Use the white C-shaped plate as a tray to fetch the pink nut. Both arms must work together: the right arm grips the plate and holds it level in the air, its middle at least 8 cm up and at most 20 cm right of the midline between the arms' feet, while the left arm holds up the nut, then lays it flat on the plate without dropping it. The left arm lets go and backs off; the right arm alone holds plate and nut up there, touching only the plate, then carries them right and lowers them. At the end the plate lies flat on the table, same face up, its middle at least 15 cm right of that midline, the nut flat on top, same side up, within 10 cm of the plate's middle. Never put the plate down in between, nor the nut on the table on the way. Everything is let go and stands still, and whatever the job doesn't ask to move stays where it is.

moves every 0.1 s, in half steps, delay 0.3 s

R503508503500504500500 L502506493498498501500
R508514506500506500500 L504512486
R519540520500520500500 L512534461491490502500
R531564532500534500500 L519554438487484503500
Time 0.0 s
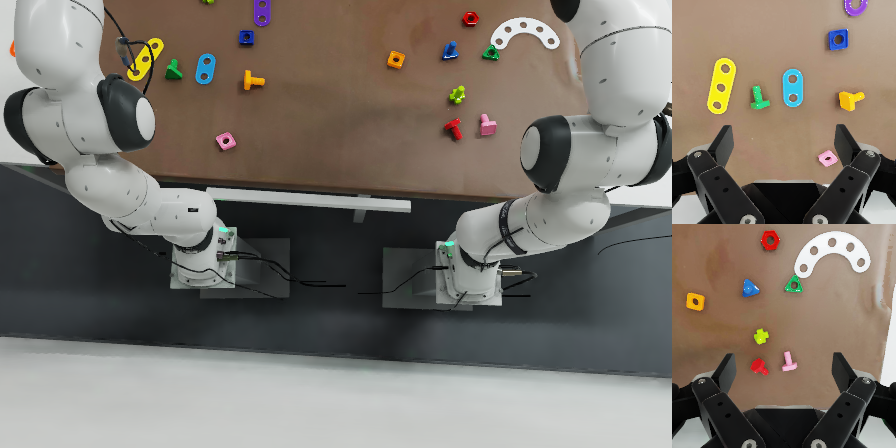C578 R611706433502600506600498491088e603664313 L398718448501600502599499483087e399666329

R544596544498552501500 L529576406480474504500
R553618552498564501500 L536590380475468505500
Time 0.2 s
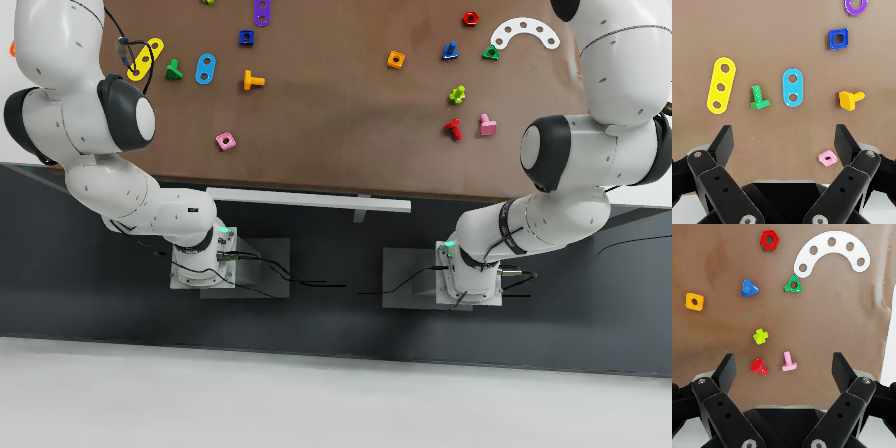C578 R612707434502600505599498489088e603664314 L398720448501600500599499484087e399666329

R558630558498574501500 L537596362471464503500
R559634560498578501500 L537598353471462503500
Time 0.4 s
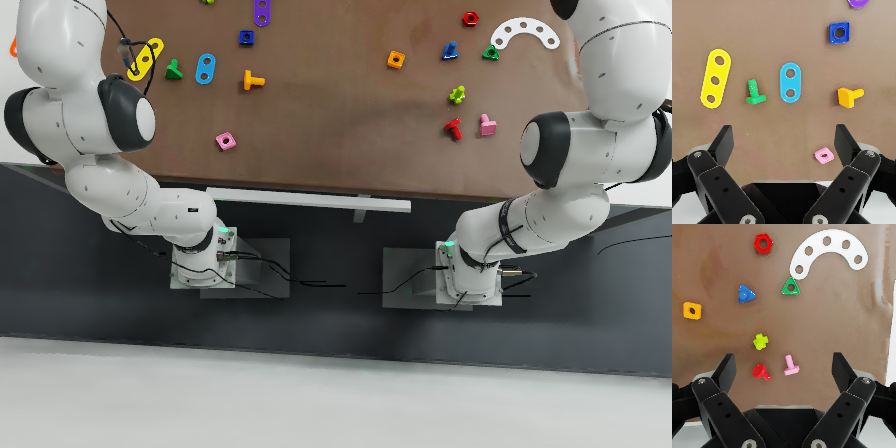C578 R615713437503600505598498478088e604664317 L400725444501600495599499489087e399666328

R558630561498580504495 L538598350472460500500
R557628560499582506495 L543598351472458497500
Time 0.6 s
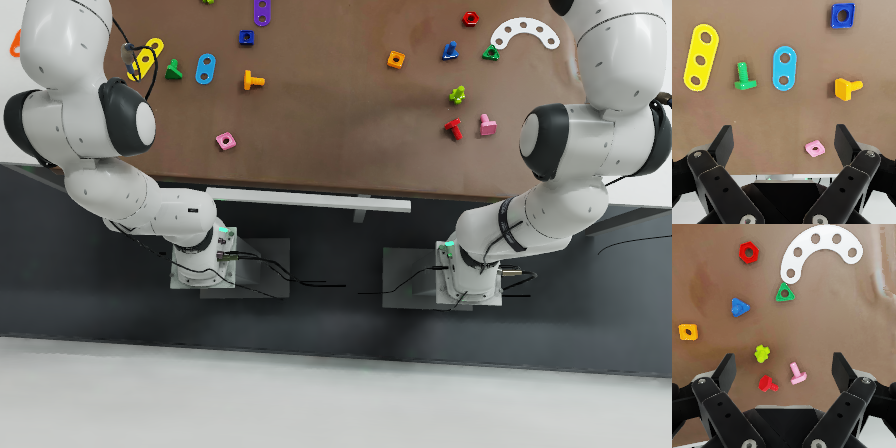C578 R620723441503600503592498461088e604666321 L403733436501599487600499497087e399665326

R555626561501582504494 L546598351471456493500
R555624564501582504500 L546598354471456493500
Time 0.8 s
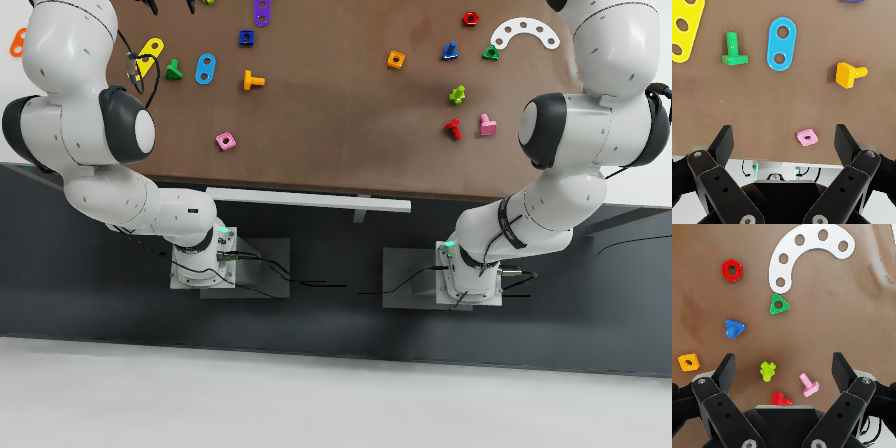C578 R625733445504600501582497444088e605668326 L405741427501598479600501507087e399665323

R553622565502582506500 L546600357472456492500
R554620569502582506500 L545600360474456490500
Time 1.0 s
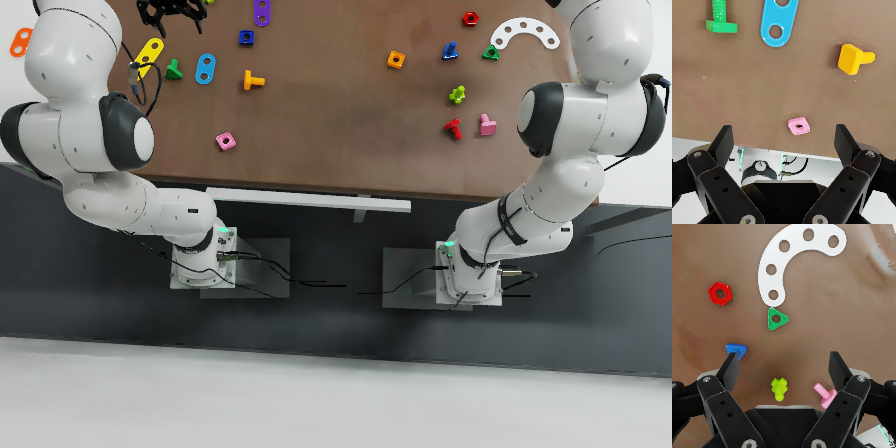C578 R630743450504600500569497428082e606670332 L408749417504595470599501517087e399664320

R555618574502580506500 L545602365477458488500
R558618577503576503500 L543602366480458488500
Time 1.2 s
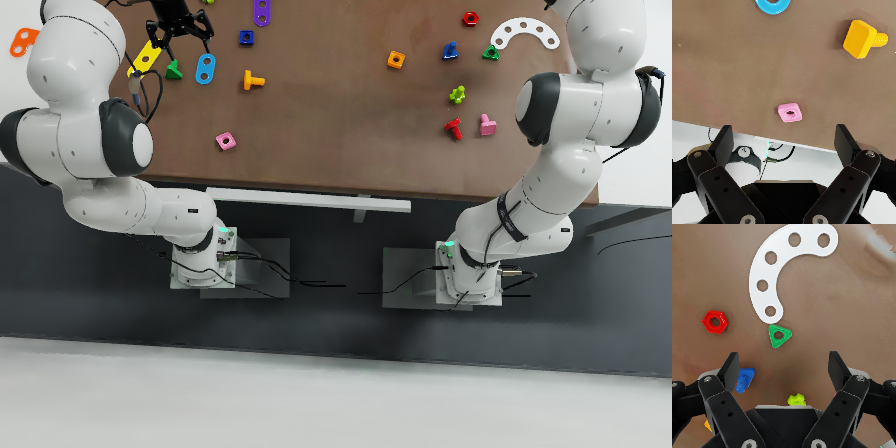C578 R634754453503600499553498415081e607673337 L411756407509592462596501526087e399664317

R554622575503564503500 L538606373484464490500
R550626573503554503500 L536610380488468492500
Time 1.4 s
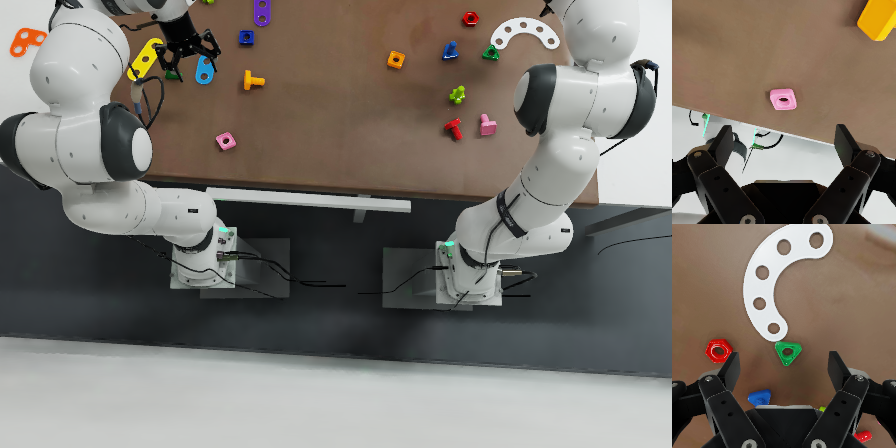C578 R638763457502600499534498406081e608677343 L414764397515588455594502535087e399664316

R538622562504538502500 L531612402495476494500
R532616554503526500500 L525610420499482496500
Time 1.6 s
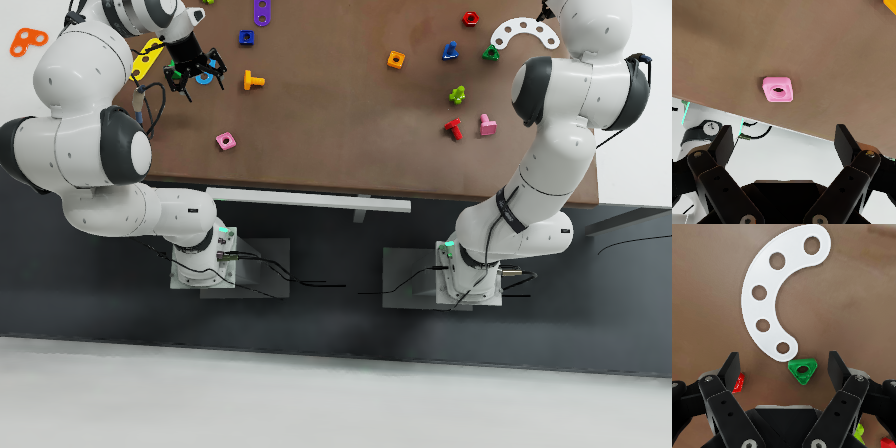C578 R643773461501600498517498402081e610682349 L417773388521585451591502542087e399664314

R519592539503514500500 L519592448503486497500
R508570529503510500500 L516574469504492499500
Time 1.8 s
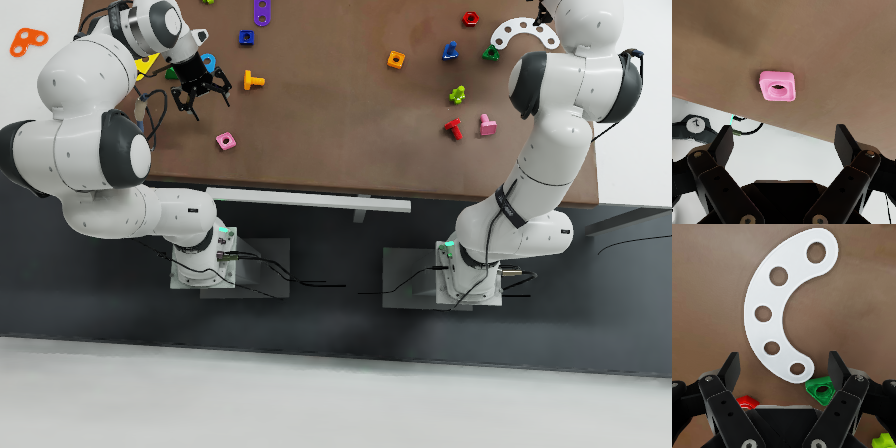C578 R646784465500600498507498400081e611687355 L419782381525582449588502547087e399664313

R503538523504506502500 L513548487504496499500
R500516518504506502500 L513530497
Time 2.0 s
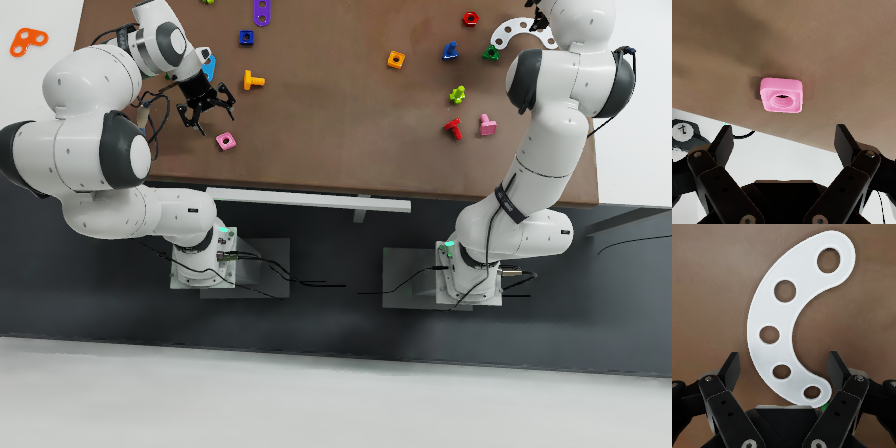C578 R648791467500600498504498400081e612691358 L420788377527582449587502550087e399664313

R497500515504506502500 L513518503
R497494515504506502500 L512514505
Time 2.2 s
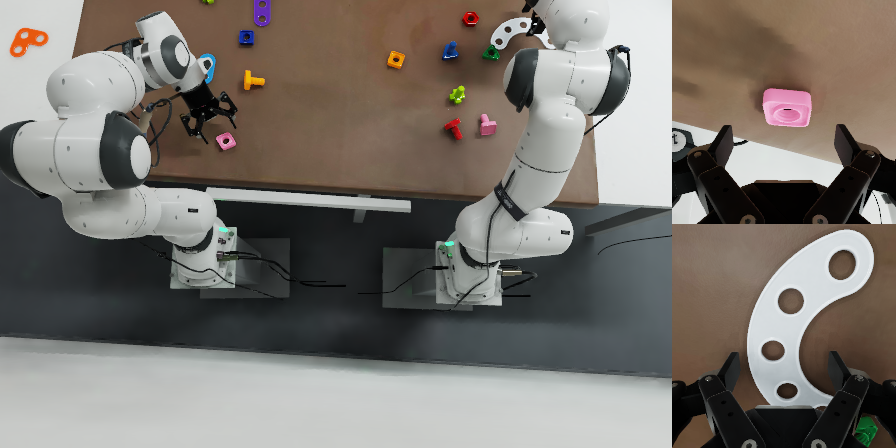C578 R649798468501600498502498400081e612694361 L420794374527582450586503552087e399664313

R499494514504506502500 L511512504
R497494513504504502500 L513510503
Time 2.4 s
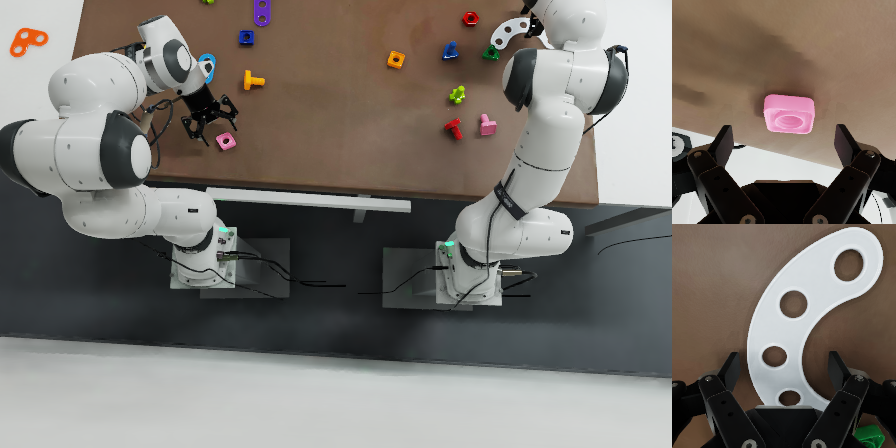C578 R649799468501600498502498400081e612695362 L420795373527582450586503552087e399664314

R497496513 L513510503
R497496513 L513510503
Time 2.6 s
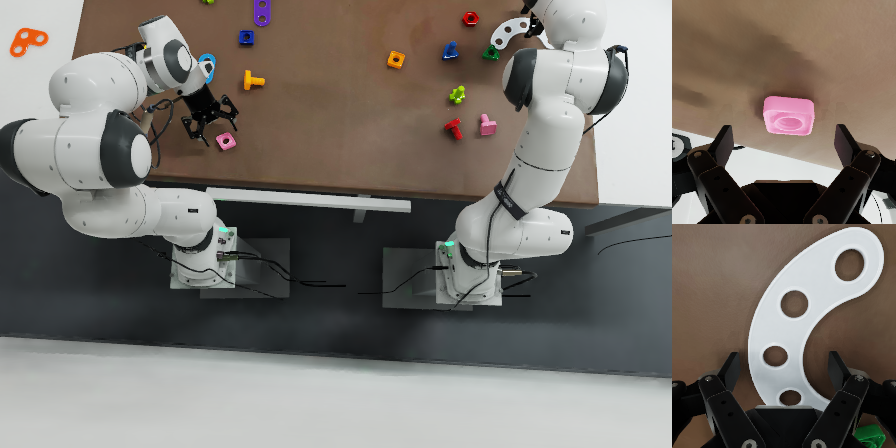C578 R649799468500600498502498400081e612695362 L420795374527583451586503552087e399664314

R498496510 L510508502
R501498507 L506506501
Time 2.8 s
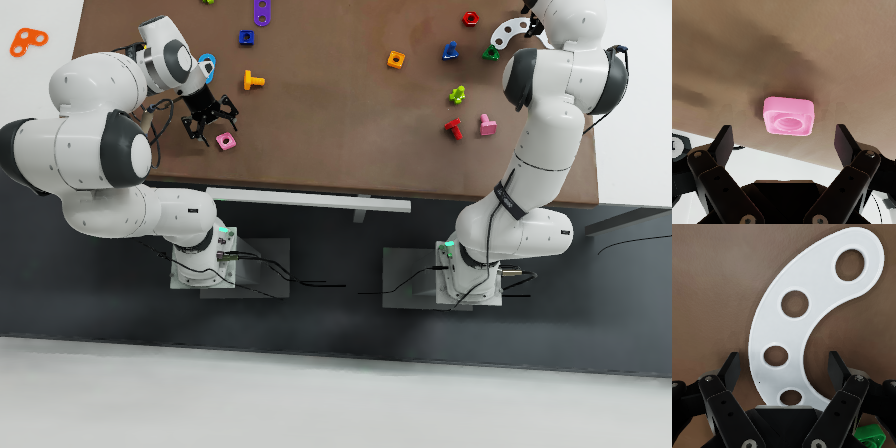C578 R649799469500600499502499400081e612695362 L420795374527583451586503552087e399664314

R501500504 L503504500
hold
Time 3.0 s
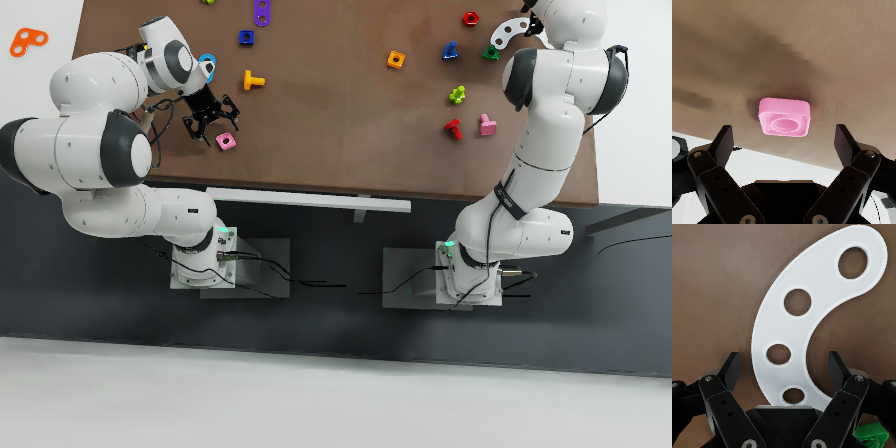C578 R649798469500600499501499400081e612695362 L421796374528583451585502552087e399664314

hold
hold
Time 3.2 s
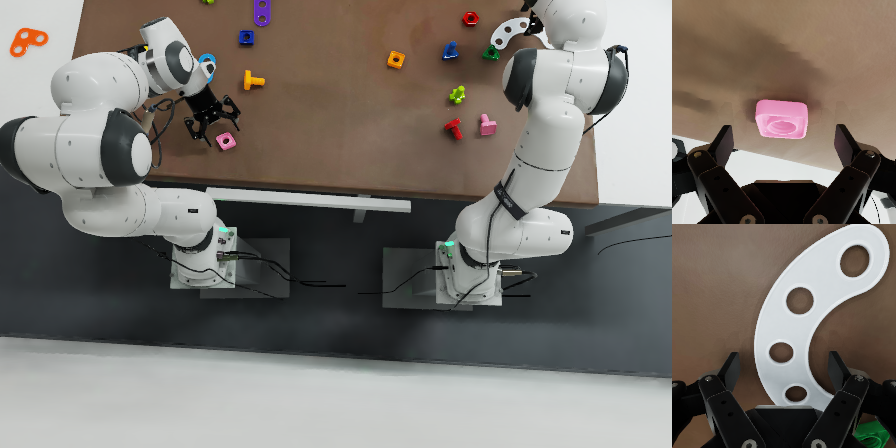C578 R648798470499600500501500400081e612695362 L422797374529583451585501552087e399664315

hold
hold
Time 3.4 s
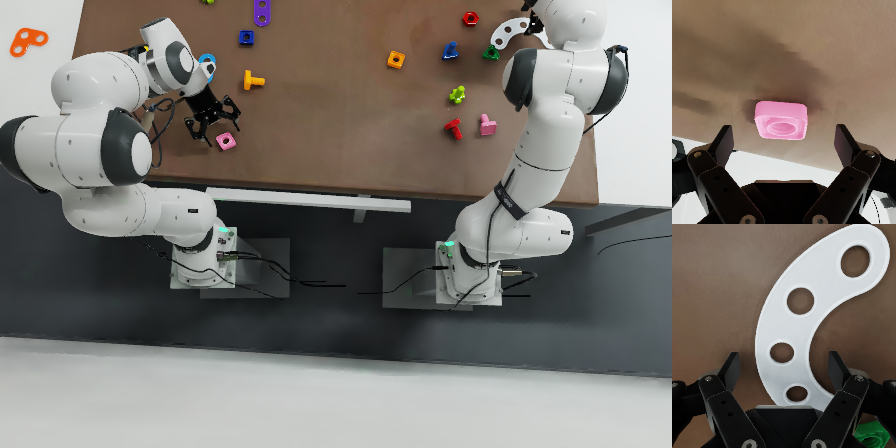C578 R649798470499600500500500400081e612695362 L422797374529583451585501552087e399664315

hold
hold
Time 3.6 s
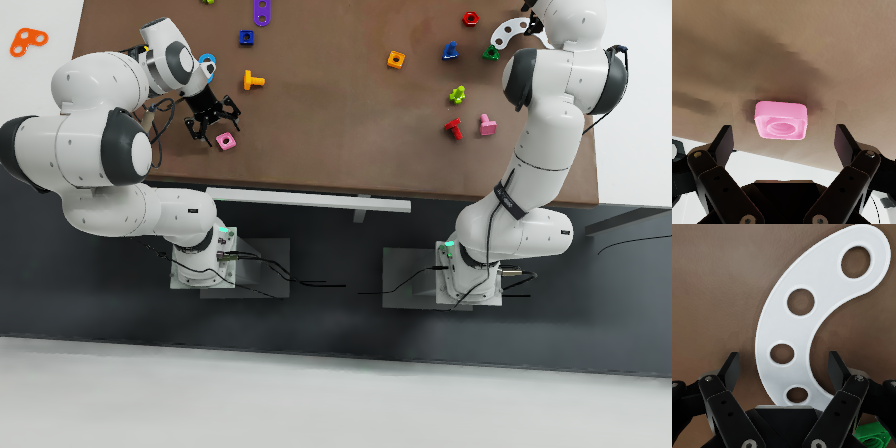C578 R649798470500600500500500400081e612696362 L422797374529583451585501552087e399664315

R498504501
R500510503499502498500 L500502500
R499514506 L500504500502500499495
R499518508500504500500 L500506497502500499495
R501516507 L500506497500500500493
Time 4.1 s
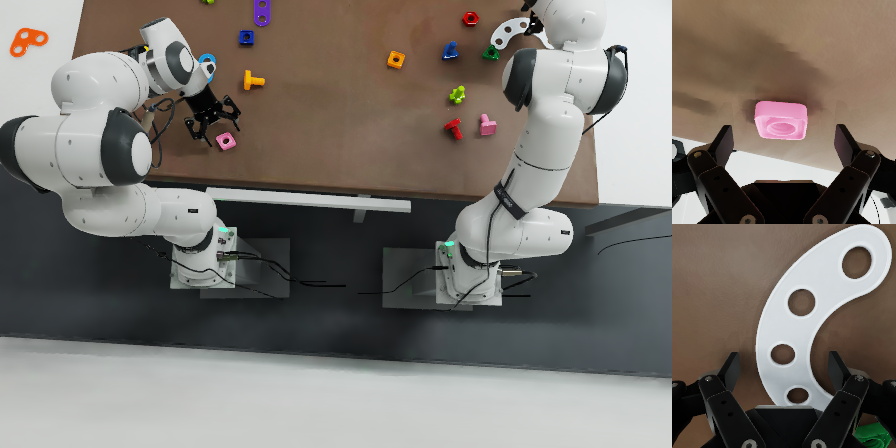C578 R649798470500600500500500400081e612696362 L422797374529583451585501552087e399664315

R499514506 L500506497
R500512503 L500504497
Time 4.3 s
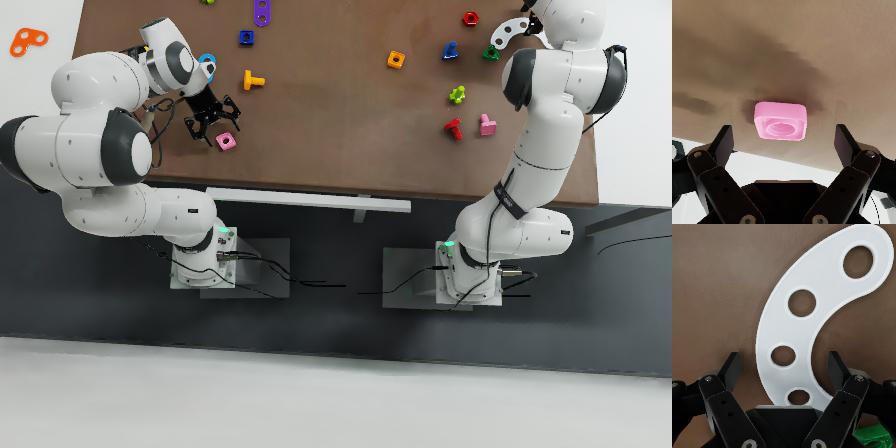C578 R649800471500600500499500400081e612697363 L422797374529583452585500552083e399664315

R500510500
R500510500
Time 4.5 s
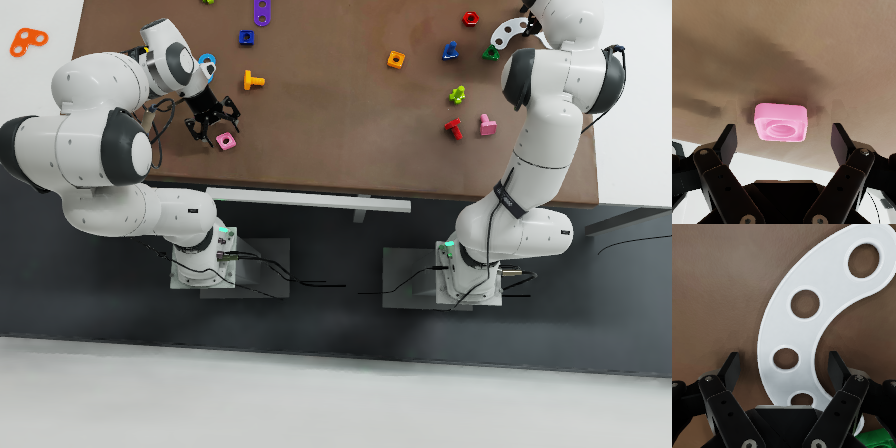C578 R649801471500600500499500400081e613697363 L422797374529583452585500552081e399664315

R500510500
R500512500
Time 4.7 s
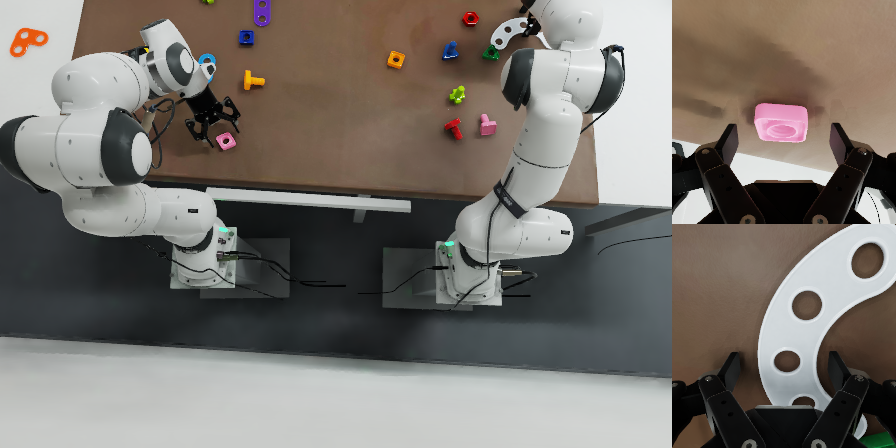C578 R649802471500600500498500400081e613698363 L422798374529583452585500552081e399664315

R500516500
R500520500
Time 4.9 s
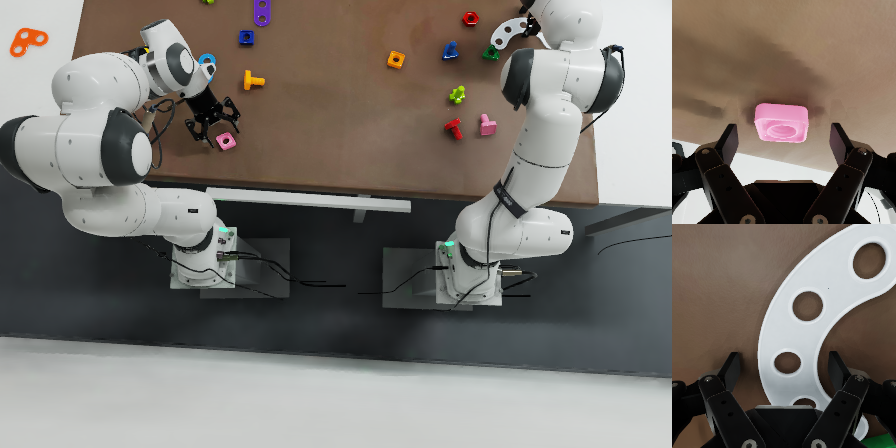C578 R649802471500600500498500400082e613698364 L422798373529583452585501552081e399664315

R500522500
R500526500
R500500500
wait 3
R500496500 L500500500500500500493
R500494503 L501500502500500500493
R500492503500500500494 L501500502500500500486
R498492504500498500494 L500500503500500500492
R498494501497498500487 L500500503500500500486
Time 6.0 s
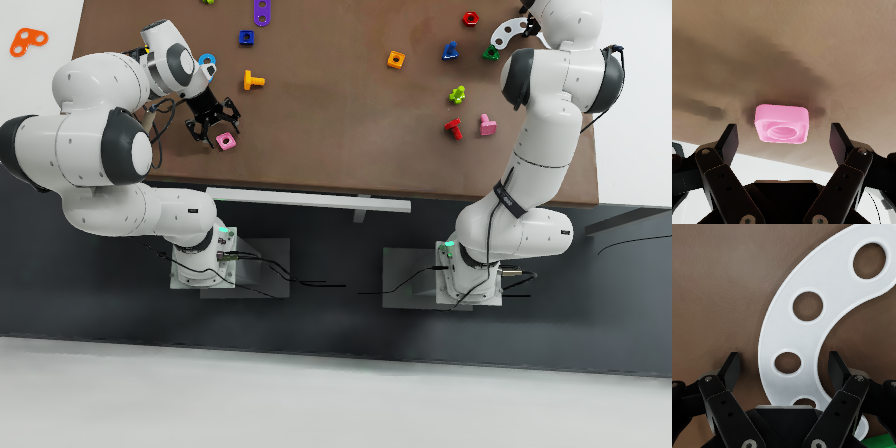C578 R649802471500600500498500400082e613698364 L422798374529583452585501552074e399664315

R498494501497498500493 L498500501500500500492
R499498498497500500488 L498500501500500500486
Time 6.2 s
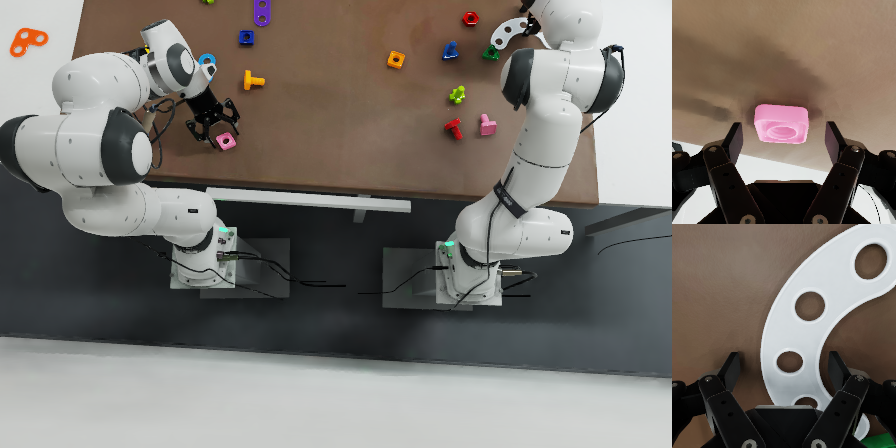C578 R649801472500600501498501400079e613698364 L422798374529583452586501552070e399664315

R499500496497500500494 L498500501500500500492
R499500493497500500489 L498500501500500500486
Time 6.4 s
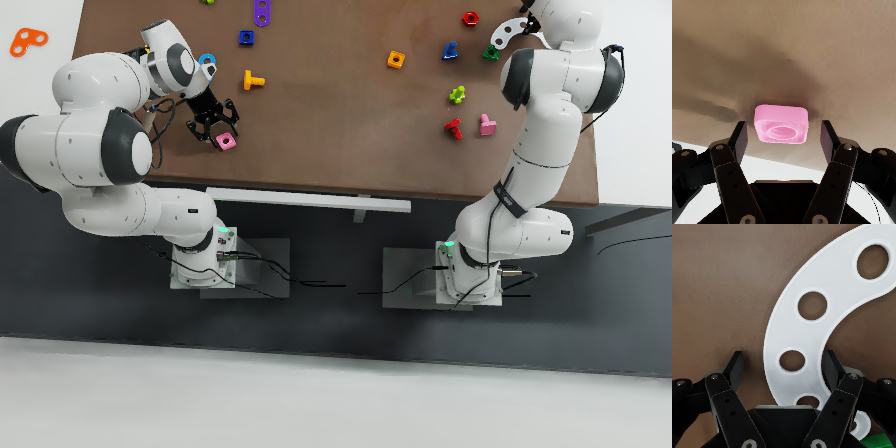C578 R649801473500600501499501400069e613698364 L422798374529583452586501552060e399664315

R498500491497500500494 L498500501500500500492
R498502491497500500491 L498500501500500500486
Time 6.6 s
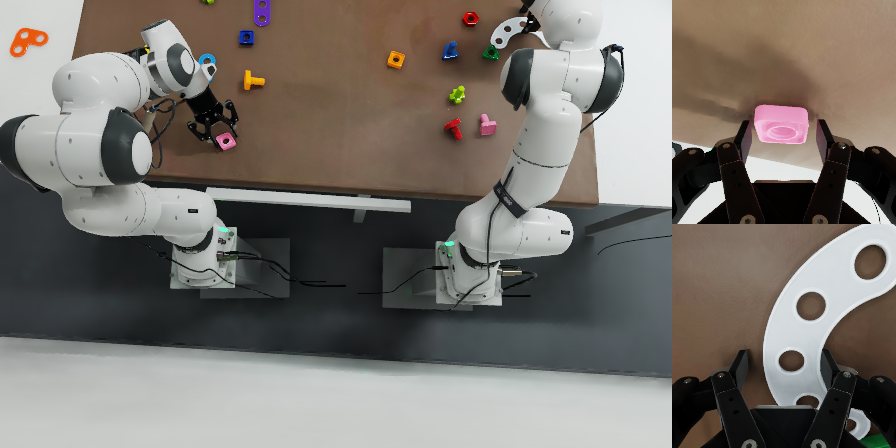C578 R649801473500600501499501400064e613698364 L422798374529583452585501552053e399664315

R498504494 L498500501500500500492
R498504494497500500492 L498500501500500500470
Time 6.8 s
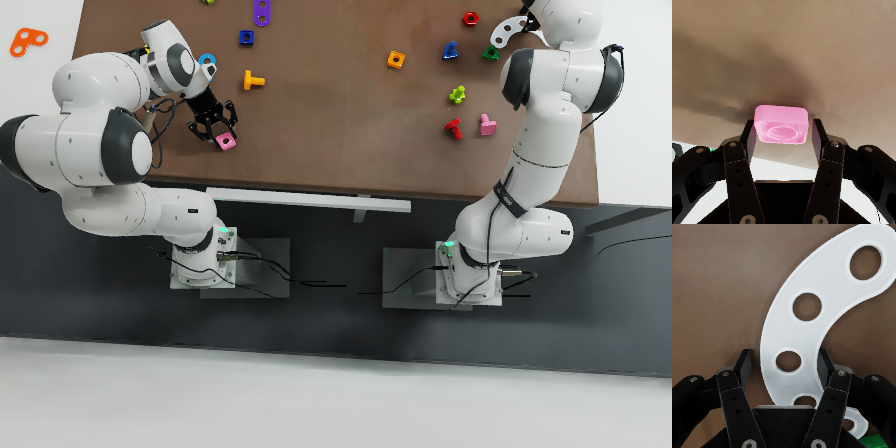C578 R649800473500600501499501400059e613698364 L422798374529583452585501552046e399664315

R498506494497500500495 L500500500500500500473
R498506494498500501483 L500492500500500500460
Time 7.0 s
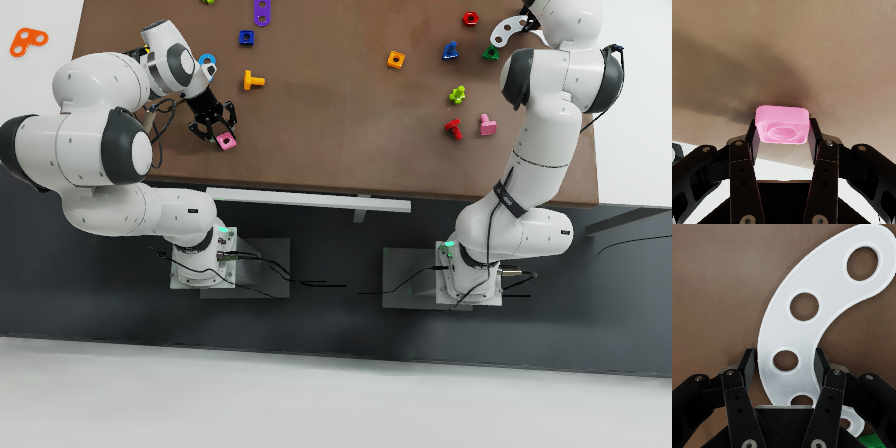C578 R649800473500600501499501400055e613698364 L422798374529583452585501552042e399664315

R497506497500500500485 L500486500500500500460
R497504497500500500460 L504462505500500500460
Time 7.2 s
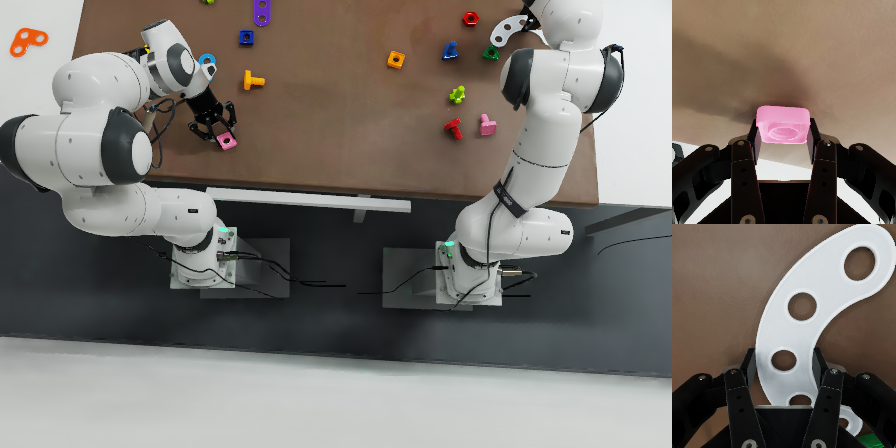C578 R649800472500600500499500400054e613698364 L422798374529583452585501552042e399664315

R497504497500500500460 L509440508
R497496497500500500460 L528416521
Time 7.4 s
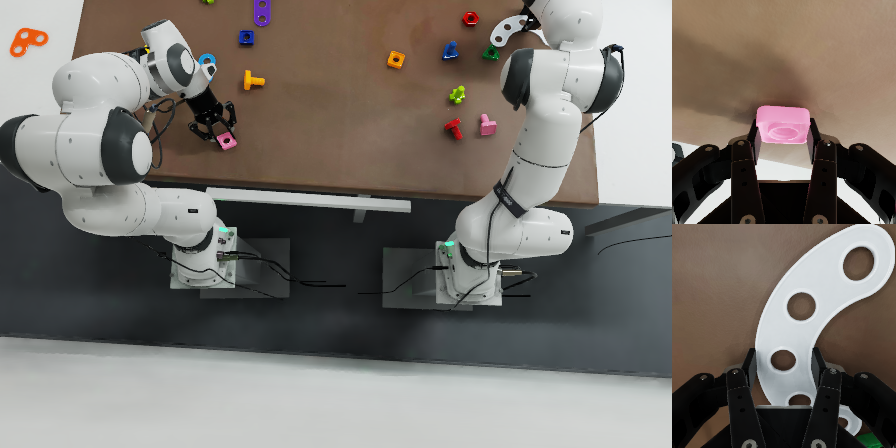C578 R649800472500600500498500400053e613698364 L422798374529583452585501552042e399664315

R497486497 L544402531
R492452494 L564406543501494502490
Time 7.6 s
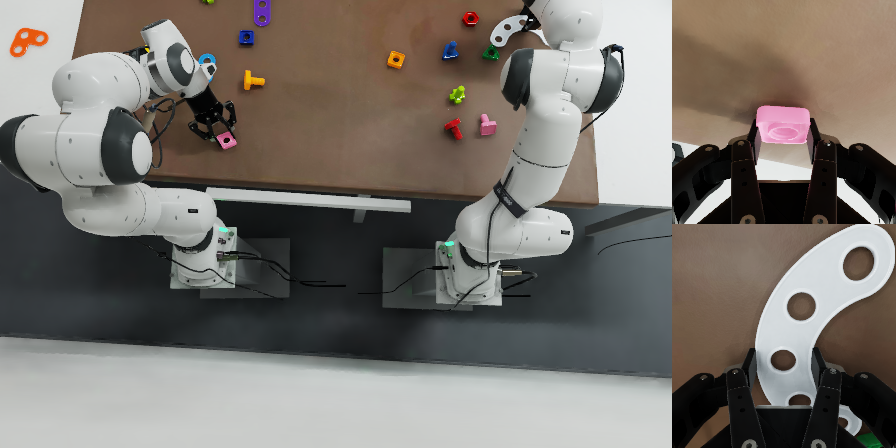C578 R649800472500600500498500400053e613698364 L422797375529582451586500552042e399664315

R486416493 L577416550500490503490
R455382483 L586428554500482503490
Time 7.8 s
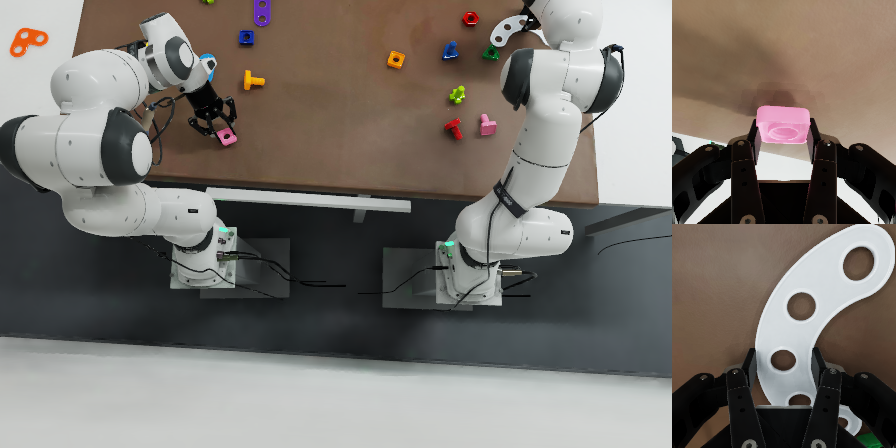C578 R649800472500600500498500400053e613698364 L424792377529582451586500551042e400664315

R426362473 L585436557497476503490
R389380459 L586444561496470501490
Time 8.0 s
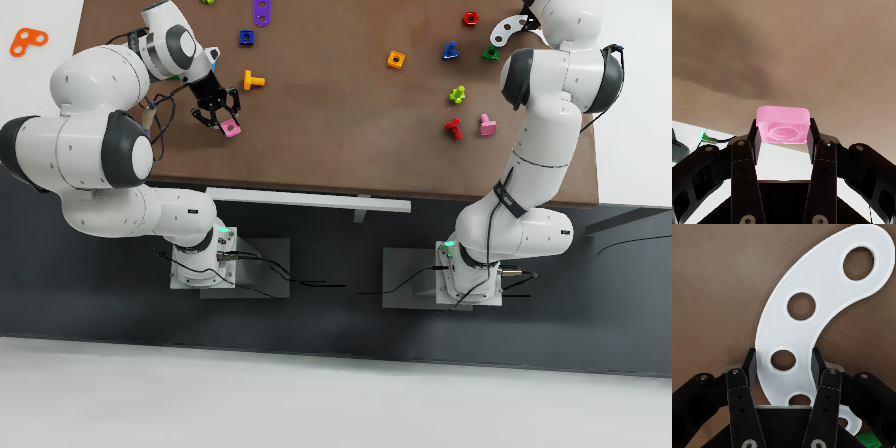C578 R648798473500600500498500400053e612697363 L430786382530583453585499553042e400664314

R365408442 L586448564494464502490
R352442430 L586454567494460502490
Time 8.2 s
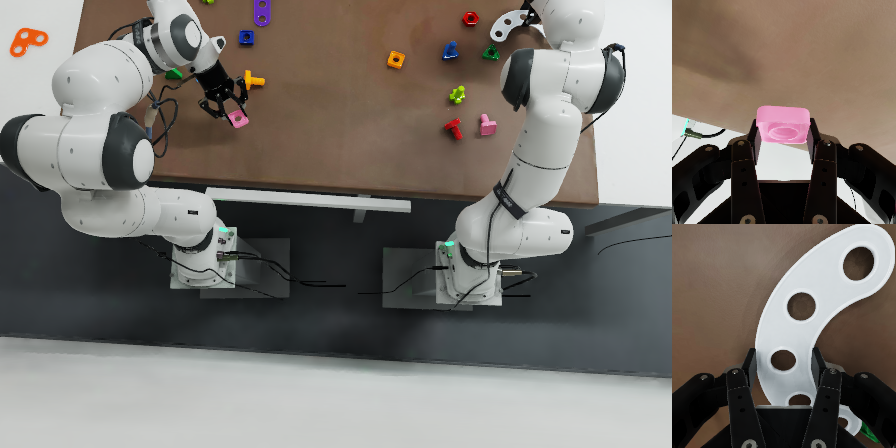C578 R645792473499600500498500400053e611695362 L435783385532583455583498556042e401664314

R347464421 L587456571494456502490
R349470420 L588458573494454502490
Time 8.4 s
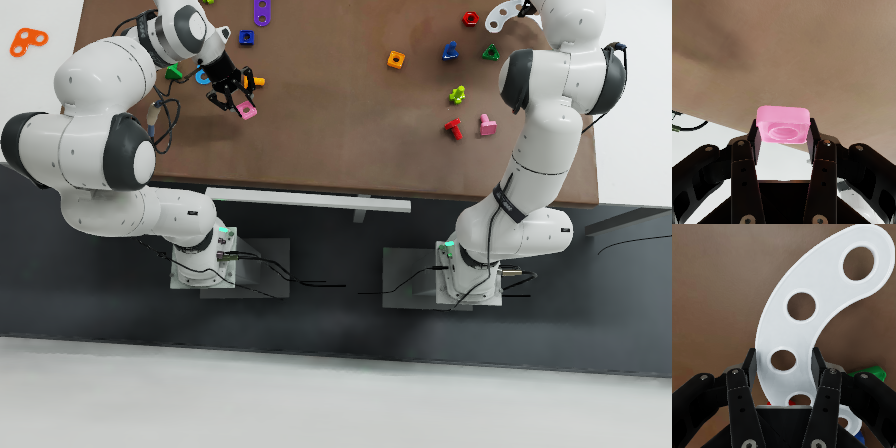C578 R634781473498600501498501400053e607690358 L443778391537583458577498564042e401664315

R350470424500496497490 L588456573496454501490
R351470425 L588456573497454503490
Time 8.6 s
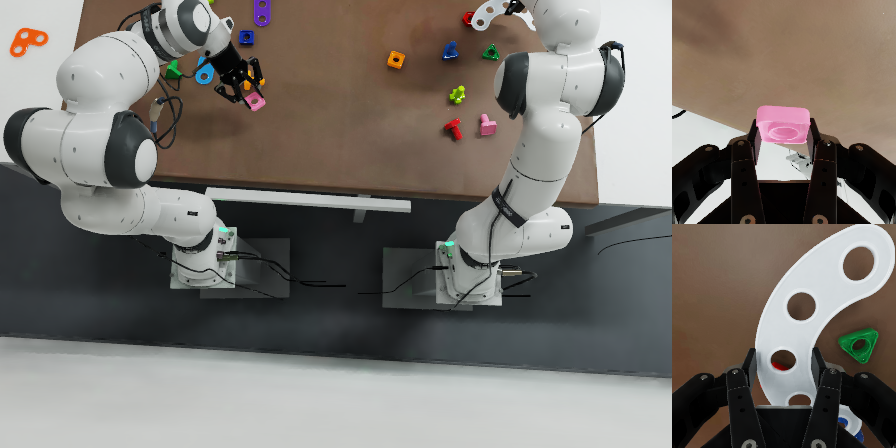C578 R621778469498600500498500400053e603685354 L450775396541583462570498572042e402664317

R351470428503496497490 L588454573497454503490
R352474430505496496490 L589454571497452503490
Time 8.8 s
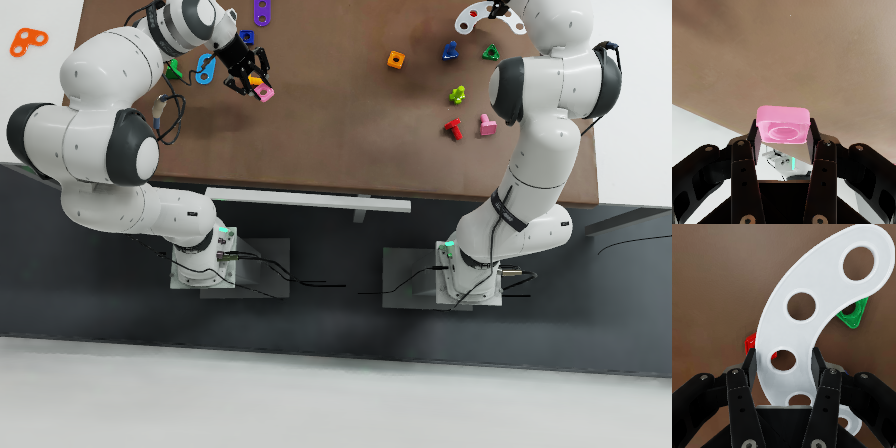C578 R608777465498600499498499400053e599682350 L456772402545583466561499579042e403664318

R353476431505496496490 L591452573496452501490
R353482434505496496490 L591454573497452500490
